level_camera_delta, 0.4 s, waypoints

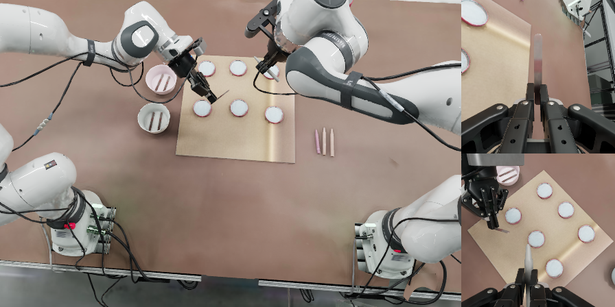R 104 825 533, -22 96 19, 67 1 74, 9. L -56 1000 522, 62 57 -54, -2 -67 -74, 7. Camera 1206, 1 95 32, 100 -1 0

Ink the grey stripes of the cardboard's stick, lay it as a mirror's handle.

R500500500500500500491 L474551486501462554493
